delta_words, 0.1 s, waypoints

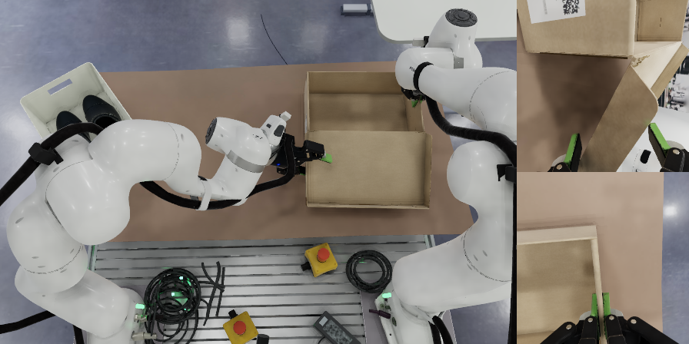R 456 1080 698, 3 100 0, 100 -3 -4, 7. L 161 1089 493, 84 55 -3, 55 -83 12, 83. Camera 1177, -1 92 40, 100 1 0

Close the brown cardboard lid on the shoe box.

R right 1 tipaway 0 close 7 L left 5 up 45 near 5 tipnear 15 ccw 10 close 10
